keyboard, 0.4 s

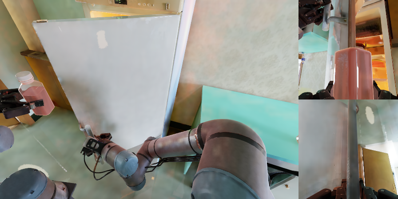R -266 626 386, -69 43 58, -65 0 -76, 24. L -396 349 386, 71 26 65, -68 1 73, 68. Camera 773, 2 67 74, 100 -3 0

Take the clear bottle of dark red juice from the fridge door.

R> a12 w27 i1 e3 x24 L> f1 x39
